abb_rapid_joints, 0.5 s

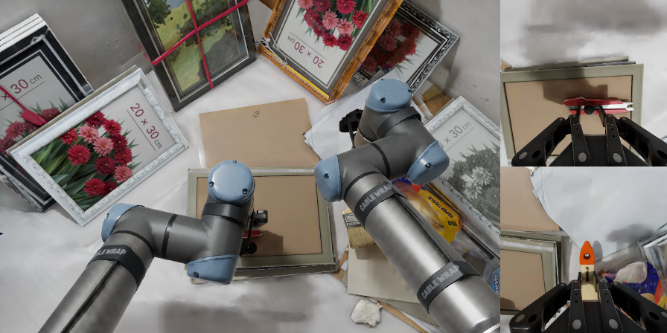R joints -62 -115 -93 -74 93 11, 559 -144 77, -21 -6 -98, 29 -96 0, 26. L joints -95 -92 -125 -53 90 168, 415 135 85, 0 0 -100, -12 99 0, 41. Camera 210 77 972, 38 5 -93, 13 -99 0
T_ROB_R: MoveAbsJ [-61.8,-115.4,-92.9,-74.0,92.6,10.8], vmax, fine, tool0;
T_ROB_R: g_MoveTo 26.3;
T_ROB_L: MoveAbsJ [-95.2,-91.6,-124.8,-53.2,90.1,167.5], vmax, fine, tool0;
T_ROB_L: g_MoveTo 41.5;

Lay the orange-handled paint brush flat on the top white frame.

T_ROB_R: MoveAbsJ [-52.7,-114.5,-90.2,-76.2,95.6,24.8], vmax, fine, tool0;
T_ROB_R: g_MoveTo 0.0;
T_ROB_L: MoveAbsJ [-89.5,-83.4,-122.8,-63.5,90.1,173.2], vmax, fine, tool0;
